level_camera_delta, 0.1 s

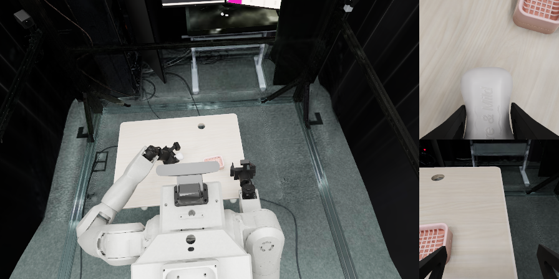R 155 1276 604, -8 37 92, 100 1 8, 89. L -217 1315 660, 50 82 26, 47 0 -88, 44. Camera 1407, -1 86 51, 100 1 0

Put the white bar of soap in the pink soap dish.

L528495501500505499456
